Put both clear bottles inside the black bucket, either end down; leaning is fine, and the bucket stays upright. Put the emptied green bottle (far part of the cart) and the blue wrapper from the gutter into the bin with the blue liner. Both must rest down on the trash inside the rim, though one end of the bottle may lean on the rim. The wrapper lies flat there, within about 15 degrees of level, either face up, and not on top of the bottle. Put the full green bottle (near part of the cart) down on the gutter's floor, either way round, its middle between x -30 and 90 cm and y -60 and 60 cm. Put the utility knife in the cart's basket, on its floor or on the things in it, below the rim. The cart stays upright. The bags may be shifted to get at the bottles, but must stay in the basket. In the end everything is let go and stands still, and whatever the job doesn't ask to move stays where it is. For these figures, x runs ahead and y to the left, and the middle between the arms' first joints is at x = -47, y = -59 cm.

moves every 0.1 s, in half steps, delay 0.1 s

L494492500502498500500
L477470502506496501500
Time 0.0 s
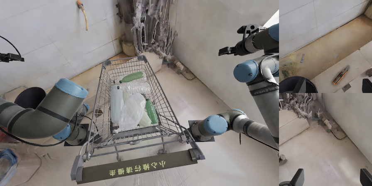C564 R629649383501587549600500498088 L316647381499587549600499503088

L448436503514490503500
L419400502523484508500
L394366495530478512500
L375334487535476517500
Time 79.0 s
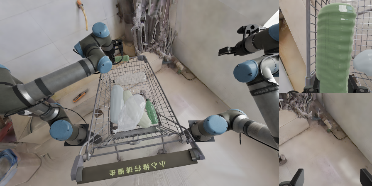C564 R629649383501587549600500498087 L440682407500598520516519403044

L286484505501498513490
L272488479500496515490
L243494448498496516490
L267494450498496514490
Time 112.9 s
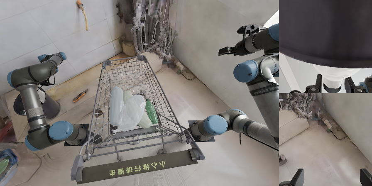C564 R629649383501587549600500498087 L276712373486453413599500484039

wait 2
L500512500
L500524498
L500524498
L500520500
L500518500500502502490
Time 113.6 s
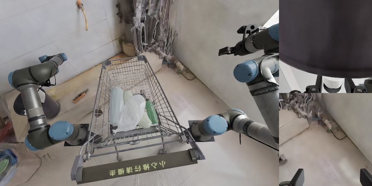C564 R629649383501587549600500498087 L276715373486453413599499484039

L500514500
L500506500
L500502500500500500514
L500502500500500500514
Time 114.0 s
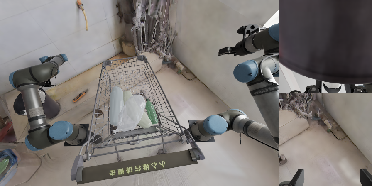C564 R629649383501587549600500498087 L276717373486453413599500483039

L500500500500500500514
L500500500500500500508
hold
hold
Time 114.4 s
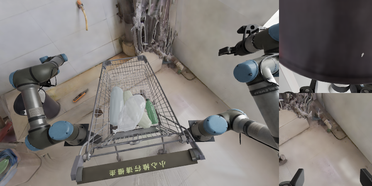C564 R629649383501587549600500498087 L276717373486453413599500483053

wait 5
L503500513
L504500524
L506500533
L505500530
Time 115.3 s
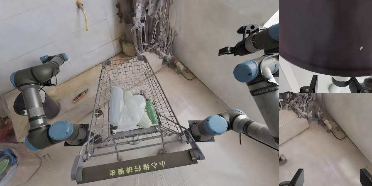C564 R629649383501587549600500498087 L276717376486453413599500483053

L505500528
L506500524
L504500516
L502488509
